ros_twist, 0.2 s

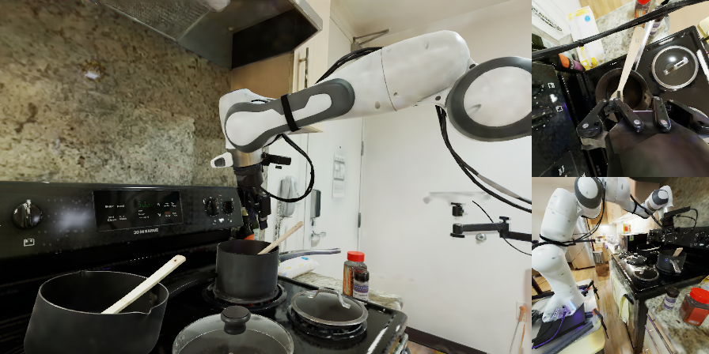R 699 -142 186, -5 -36 -93, -85 51 -15, 55. Camera 349 513 295, 45 -89 2, -89 -45 5

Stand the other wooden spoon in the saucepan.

twist: {linear: {x: 0.124, y: 0.226, z: -0.034}, angular: {x: 0.68, y: -0.23, z: 0.84}}
gripper: {position: 0.055}
